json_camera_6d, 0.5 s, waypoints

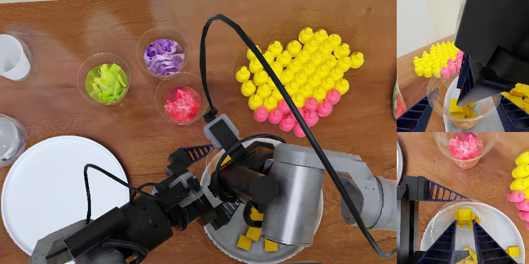R 56 57 934, -27 -11 96, 79 -59 16, 29. L 61 62 937, 82 -49 30, 55 82 -15, 88. Camera 1003, 0 -19 -98
{"right": {"position": [0.056, 0.057, 0.934], "rotation": [-0.542, -0.803, -0.247, 0.794, -0.586, 0.161], "gripper": 0.029}, "left": {"position": [0.061, 0.062, 0.937], "rotation": [0.170, -0.291, -0.941, 0.552, 0.819, -0.153], "gripper": 0.088}}

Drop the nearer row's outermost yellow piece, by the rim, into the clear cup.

{"right": {"position": [0.062, 0.047, 0.891], "rotation": [-0.543, -0.803, -0.245, 0.793, -0.587, 0.163], "gripper": 0.029}, "left": {"position": [0.052, 0.067, 0.933], "rotation": [0.176, -0.293, -0.940, 0.552, 0.820, -0.152], "gripper": 0.103}}
